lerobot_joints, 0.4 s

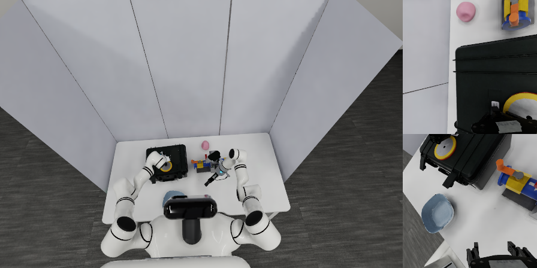R joints 50 119 -65 -45 33 91 -37, 355 -94 126, -9 42 -90, 64 -67 -38, 61. L joints -55 -105 119 53 -28 -59 40, 525 195 138, 49 7 -87, -86 -12 -50, 0. Camera -125 -44 1376, 56 -1 -83, -4 -100 -2
{"right_j1.pos": 49.6, "right_j2.pos": 118.5, "right_j3.pos": -65.1, "right_j4.pos": -45.4, "right_j5.pos": 32.9, "right_j6.pos": 91.5, "right_j7.pos": -37.1, "right_grip.pos": 100, "left_j1.pos": -55.0, "left_j2.pos": -104.7, "left_j3.pos": 118.8, "left_j4.pos": 53.1, "left_j5.pos": -27.9, "left_j6.pos": -58.8, "left_j7.pos": 39.7, "left_grip.pos": 0}

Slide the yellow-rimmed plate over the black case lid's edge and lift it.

{"right_j1.pos": 49.6, "right_j2.pos": 118.5, "right_j3.pos": -65.1, "right_j4.pos": -45.4, "right_j5.pos": 32.9, "right_j6.pos": 91.5, "right_j7.pos": -37.1, "right_grip.pos": 100, "left_j1.pos": -53.5, "left_j2.pos": -104.0, "left_j3.pos": 119.2, "left_j4.pos": 57.8, "left_j5.pos": -27.3, "left_j6.pos": -61.7, "left_j7.pos": 38.0, "left_grip.pos": 0}
